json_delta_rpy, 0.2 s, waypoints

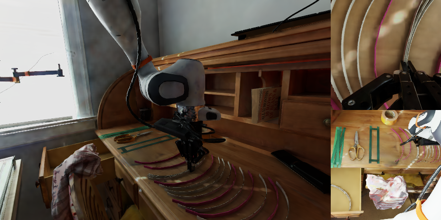R 556 -222 14, 0 0 -100, 1 100 0, 6. Camera 195 -562 316, 60 77 -20, 79 -62 -4

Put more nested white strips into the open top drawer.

{"arm": {"position": {"x": -0.7, "y": -0.5, "z": 20.6}, "rotation": {"roll": 0.1, "pitch": 0.0, "yaw": 0.3}, "grip": 0.00}}
